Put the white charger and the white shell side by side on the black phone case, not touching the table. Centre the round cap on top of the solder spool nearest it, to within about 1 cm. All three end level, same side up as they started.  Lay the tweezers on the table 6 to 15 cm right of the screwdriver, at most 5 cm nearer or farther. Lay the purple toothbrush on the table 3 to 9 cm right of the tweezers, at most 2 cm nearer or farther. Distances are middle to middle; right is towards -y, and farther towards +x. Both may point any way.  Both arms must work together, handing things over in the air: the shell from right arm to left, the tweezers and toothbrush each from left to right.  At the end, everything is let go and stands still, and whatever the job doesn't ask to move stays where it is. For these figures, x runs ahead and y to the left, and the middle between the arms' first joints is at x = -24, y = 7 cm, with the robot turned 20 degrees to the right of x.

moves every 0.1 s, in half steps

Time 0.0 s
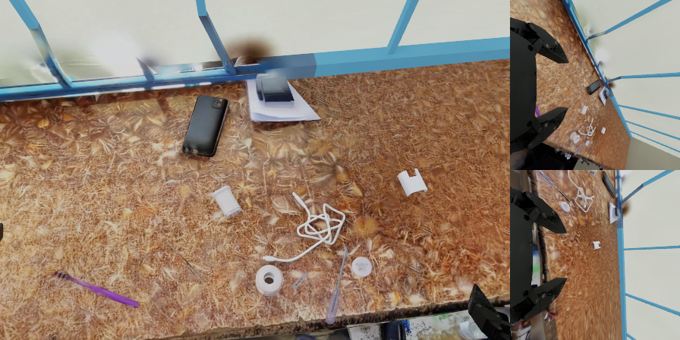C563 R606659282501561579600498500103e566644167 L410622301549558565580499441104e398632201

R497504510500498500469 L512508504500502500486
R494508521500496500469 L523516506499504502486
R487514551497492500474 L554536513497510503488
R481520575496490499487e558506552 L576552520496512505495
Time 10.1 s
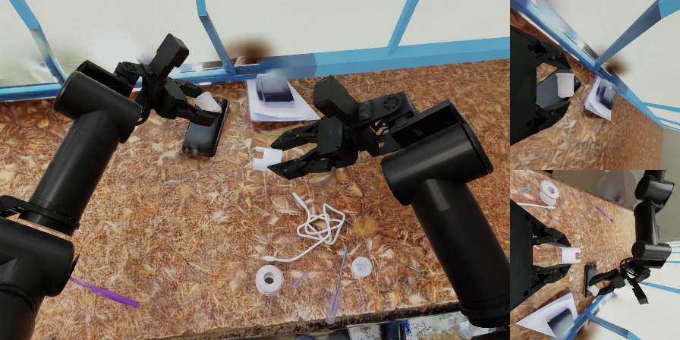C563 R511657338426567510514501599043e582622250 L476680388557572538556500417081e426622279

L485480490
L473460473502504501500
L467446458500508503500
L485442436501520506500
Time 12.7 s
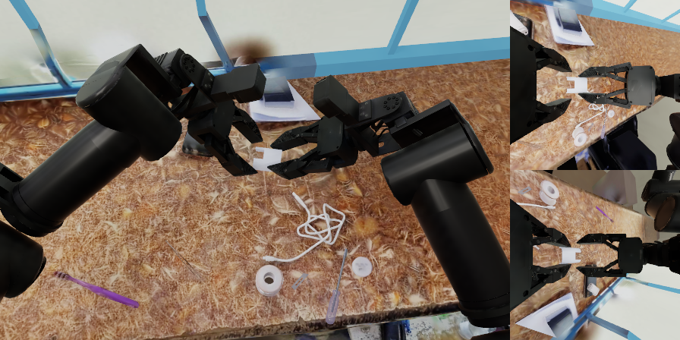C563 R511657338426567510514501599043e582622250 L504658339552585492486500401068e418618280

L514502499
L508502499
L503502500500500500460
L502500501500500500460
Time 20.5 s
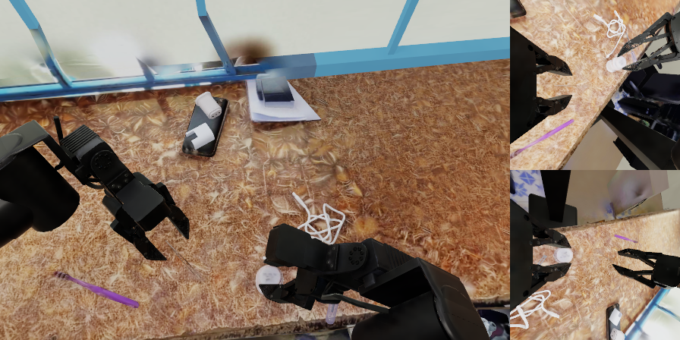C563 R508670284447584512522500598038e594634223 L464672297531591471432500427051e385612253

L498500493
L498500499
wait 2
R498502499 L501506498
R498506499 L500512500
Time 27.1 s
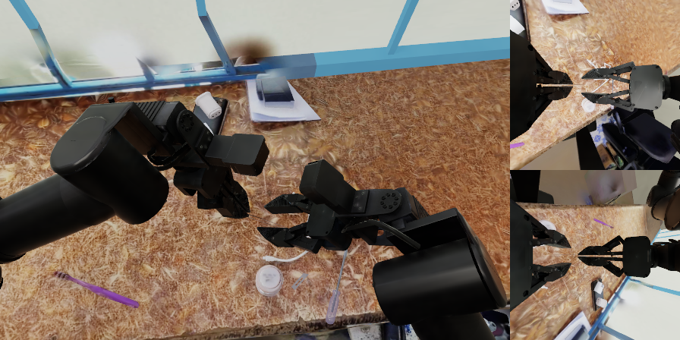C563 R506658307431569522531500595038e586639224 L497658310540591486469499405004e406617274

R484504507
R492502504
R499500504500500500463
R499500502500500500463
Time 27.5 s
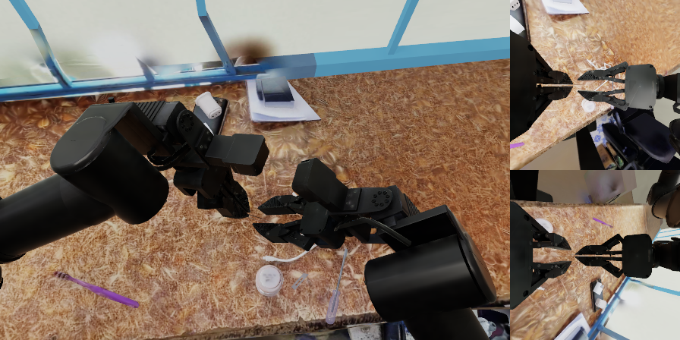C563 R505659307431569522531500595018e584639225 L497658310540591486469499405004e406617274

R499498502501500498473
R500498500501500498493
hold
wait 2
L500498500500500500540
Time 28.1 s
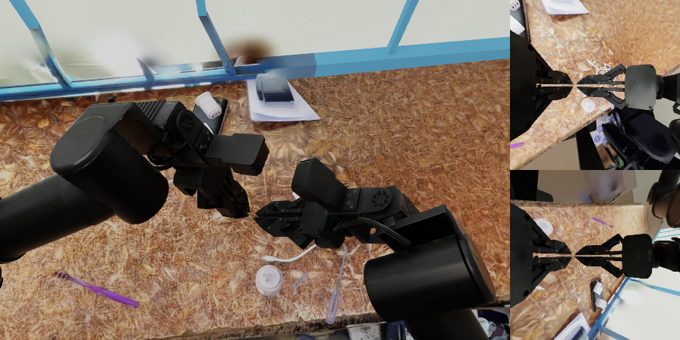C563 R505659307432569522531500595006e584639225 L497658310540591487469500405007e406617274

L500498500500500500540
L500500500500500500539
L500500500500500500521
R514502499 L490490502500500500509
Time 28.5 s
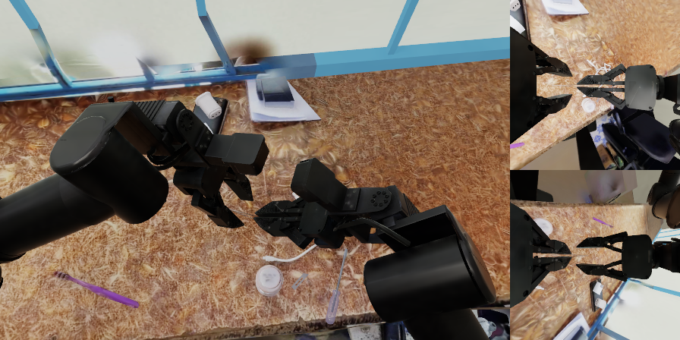C563 R505659308432569523531499595006e585639225 L497658310540591486469499405047e405616274

R528502494498502499496 L482480503
R562508483498508499496 L453476498e453466485
R588512474497512500496 L429478489e430460469
R616520468497520497496 L394496479
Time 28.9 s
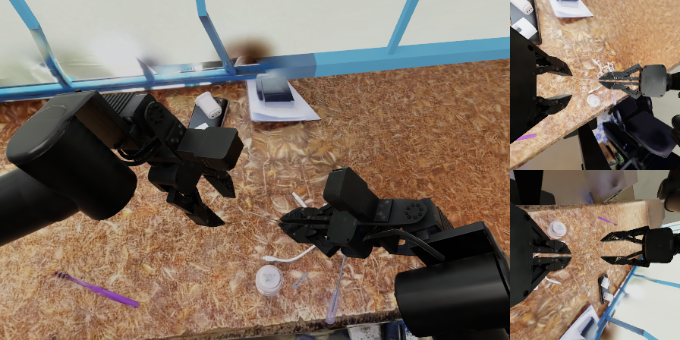C563 R519660304434570527537500593006e591638216 L487653309541590487468500405048e396610269

R629524465497524497496 L380518457
R635526463495524496496 L367538442
R638528463495526496496 L367548439
R581518476497516497496 L410538456497498507500
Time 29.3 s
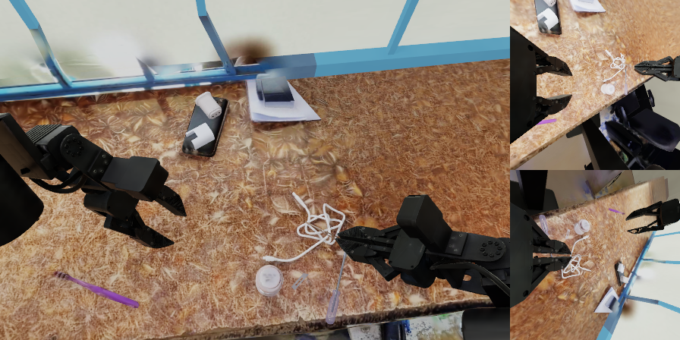C563 R544664298441573535552500586006e599637199 L465657301542590488469502405048e377592251

R583520474497516497496 L420542453495502509500
R554510484500510500496 L439528461496500502500
R586518477497516497496 L386538457497498510500
R601524471497518497496 L364544442498498509500e520354465
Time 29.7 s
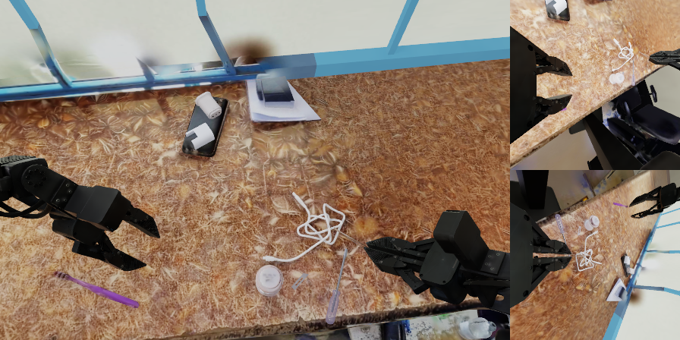C563 R559666295445573541559499581006e600635189 L451663292543590487467502406048e375560247

R623534468495524496496 L350544441498496509500
R589540472496518499496 L369536448498496506500
R563540479497512500496 L384534453496496505500
R531534487499506502496 L421524467
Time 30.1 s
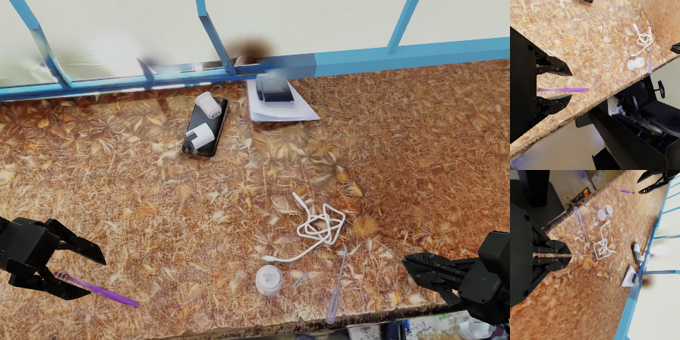C563 R575673291451575545567500574006e599634179 L428670282541590486469500405048e377547241

R513526493 L448518479
R501514496 L478508490
R500506497 L488504496
hold
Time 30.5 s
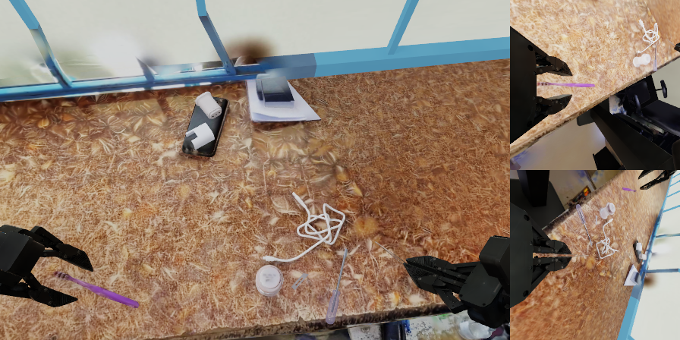C563 R576675290451575545568500573006e598634178 L424671280540591486469499405048e377547241

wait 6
R500504500 L500506500
R500508500 L500512500
R500516500 L503526500
R500524500 L504540498500502500500
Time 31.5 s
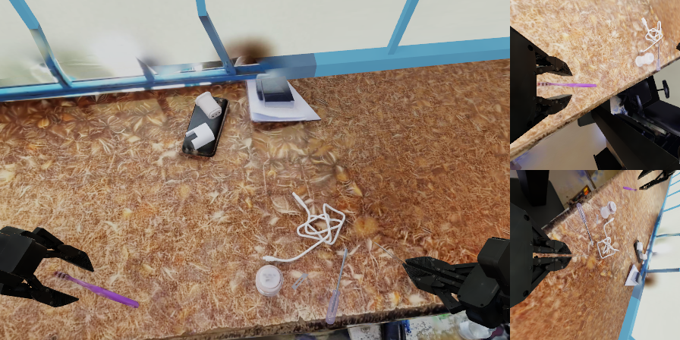C563 R576677290451574546568500573006e598634178 L423675280539591487469500405048e376549241

R498528499 L505544497
R498528499 L507544498
R498520499 L504534498
R498514499 L504524498
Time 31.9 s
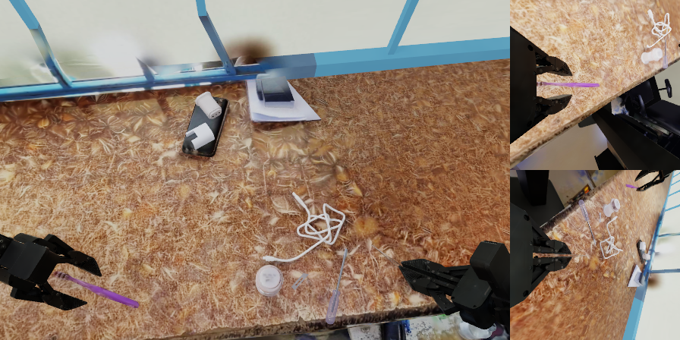C563 R576682290451574545568500573006e597635177 L424682280540591486468500405048e374556243

R498510499 L502514501
R498508499 L503508500
R500504500 L503504500500500500460
L503502500500500500460
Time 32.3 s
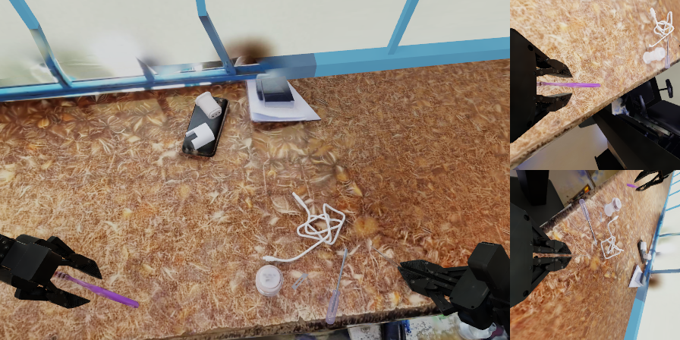C563 R576683290451574545568500573006e596635177 L424684280539591487468500405030e374557244

L503502500500500500460
L503502500500500500479
L501502498500500500486
L501500498500500500486
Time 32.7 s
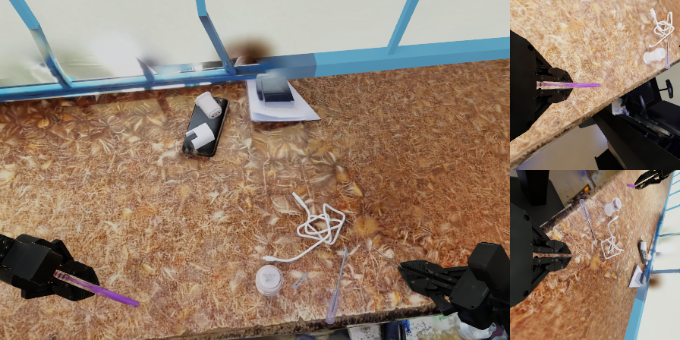C563 R576683290451575545568500573006e596635177 L424684280540591487468500405014e374557243

R500500500498500499526 L501488498498500499486
R500500500498500499526 L503474500
R500500497500500500521 L514448501
R498498499500500500508 L526430506
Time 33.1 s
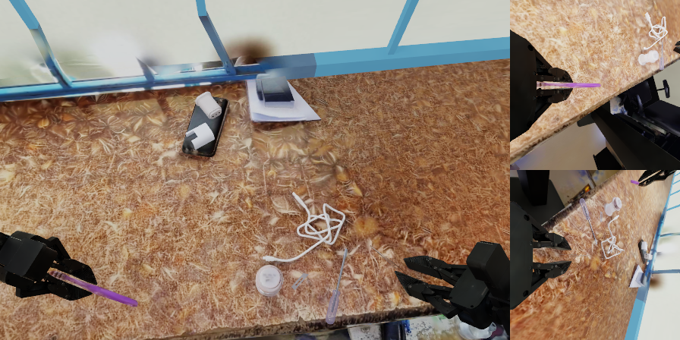C563 R576683290451575545568500573029e597635178 L425677280540590486469499405014e375553243

R500488500 L556434517503504500490
R500476500 L582446523503506500490
R497448503502498501500 L618462526501508498490
R496426505502496501500 L634476531501508498490
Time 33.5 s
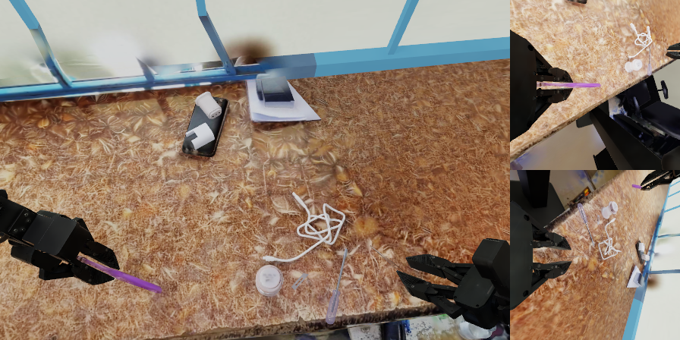C563 R575677290450575544567501574029e598634179 L441668286537592486467499406014e376554244

R486408517506486502500 L647480528499508494490
R477400525507476503500 L643484523499508494490
R486436520506486502500 L598488512501504493490
R485448521505484504515 L603486509499500486490
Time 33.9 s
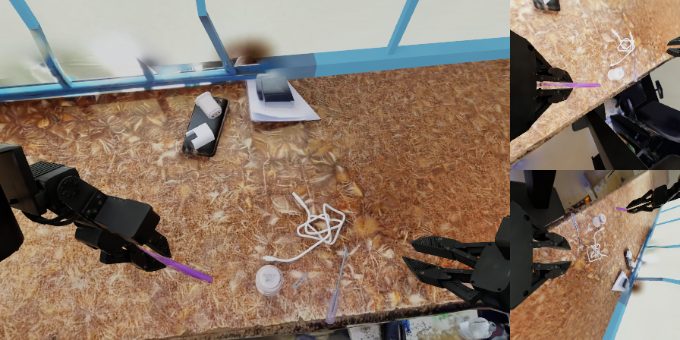C563 R571662293443572540558501581031e604632186 L460666291536592485463499407014e375585249

R484470510502488504515 L567490513
R484456523506482502512 L623478517500504487490
R479462516503482503505 L630476533502506494490
R488464518503486503500 L656472536502508491490
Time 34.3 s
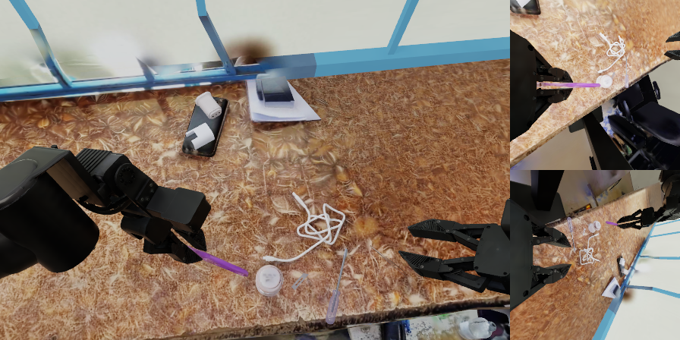C563 R568655296438570534548500588044e606630192 L480665294537591483462498408014e389612258

R494482508502494501500 L649470541504508495490
R499494504 L645472537503508497490
L643474536503508497490
L642476535503508497490
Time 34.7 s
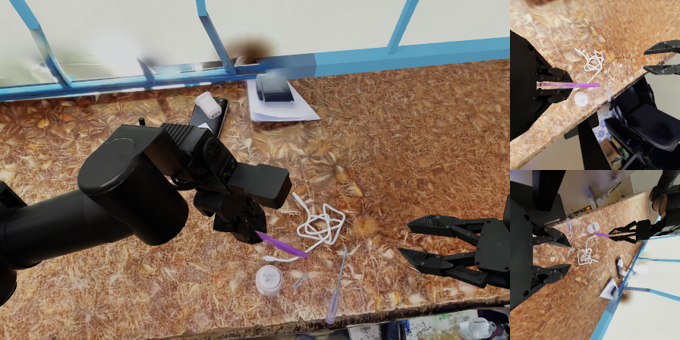C563 R567653297437570534547500588044e607630194 L508662302538591482458499409014e413619276

L640476533501508498490
L640478533501508498490
L625480529501506498490
L611480525501506498490
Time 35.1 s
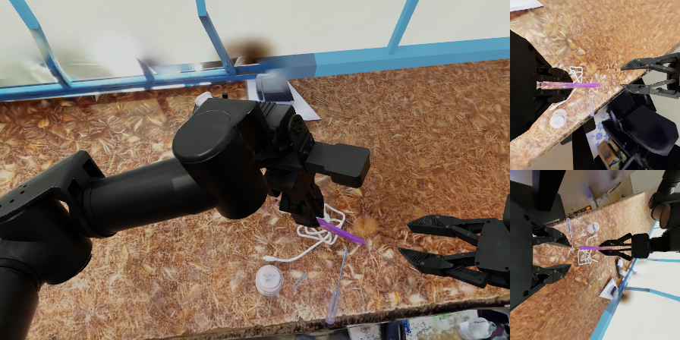C563 R567653297437570534547500588044e607630194 L533659308537591481454500411014e436617286

L576486518
L552490509
L524496502e520482511
L510496498e504486508
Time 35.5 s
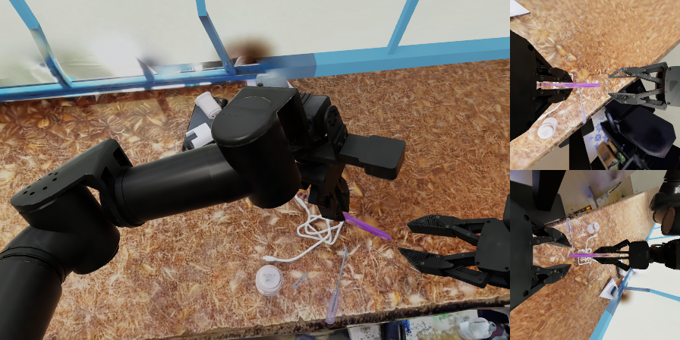C563 R567653297437570534547500588044e607630194 L542658310537591480453500412014e445614288

L499496502
hold
hold
hold
R495500503
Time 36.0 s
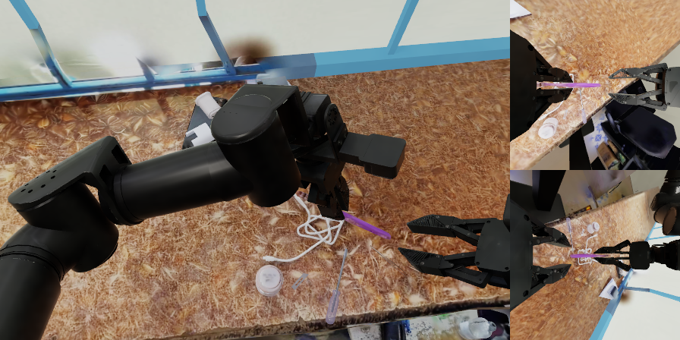C563 R567653297437570534547500588044e607630194 L541658310537591481453500412014e445613289

R489502504
R474506513
R464510520
R451510525
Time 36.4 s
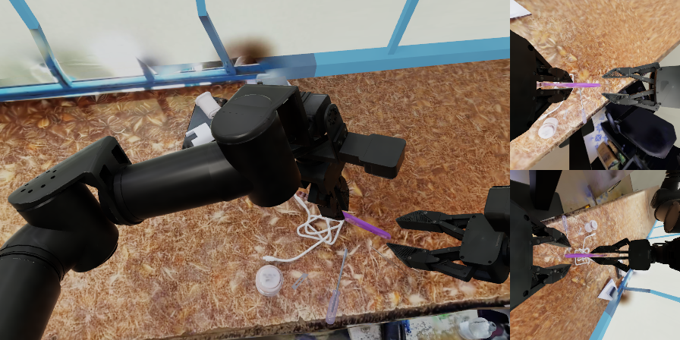C563 R562655300437570534547500588044e606631197 L541658310537591481453500412014e445613289

R446512528
R446510526
R450510524
R464508520
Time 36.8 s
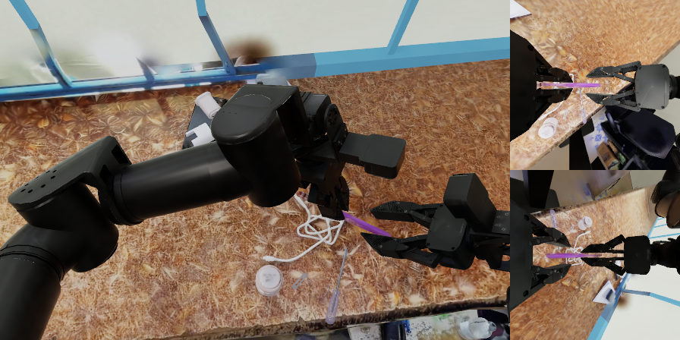C563 R552657305437570534547500588044e603633203 L541657310537591480453500412014e445613289

R473506514
R485504509
R492502504
R499502502499500502460
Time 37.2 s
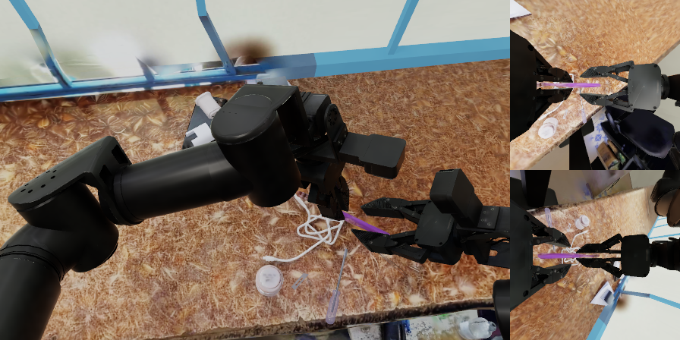C563 R550657306437570534547500588040e602634205 L541657310537591480453500412014e445613289

R499502502500500500460
R499502502500500500466
R497500500500500500486
R499500502500500500488
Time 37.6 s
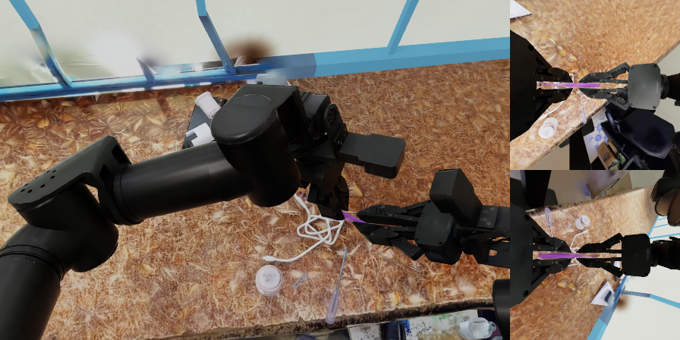C563 R550658306437570533547500588014e602634206 L541657310537591480453500412014e445613289

R500500500500500500488
R500500500500500500488 L500500500500500500536
L500500500500500500536
L500500500500500500531
L500500500500500500514
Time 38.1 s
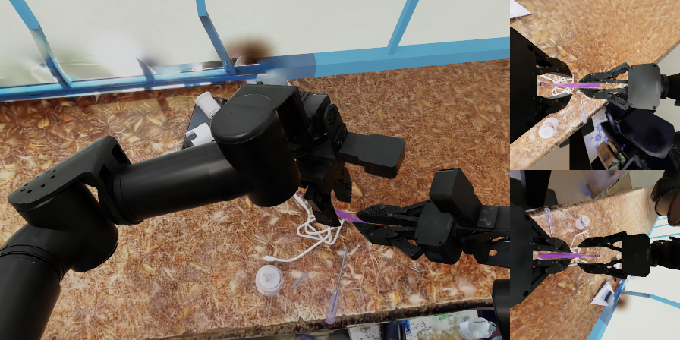C563 R550658306437570533547500588014e602634205 L541657310537591480453500412047e444613289

R511502496 L495492503
R523504490 L489484507
R552512477500506500490 L475466515
R576520466499510502490 L464450522e468460518
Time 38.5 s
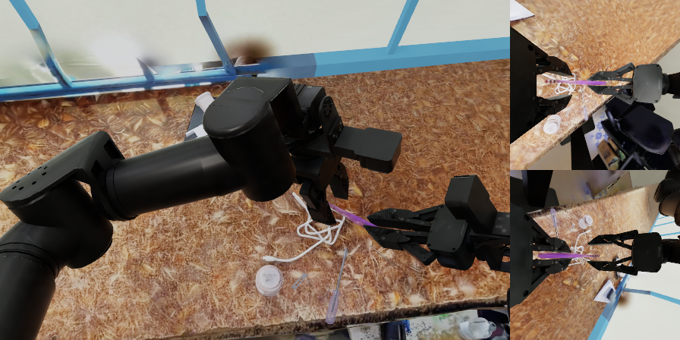C563 R556658304437569535549499587014e603633200 L538653311537590479452499412049e442610290

R601530458499516502490 L458440530e462452521
R613536455497520500490 L455438536
R619542452497524500490 L468456523
R619542452497524500490 L481470518
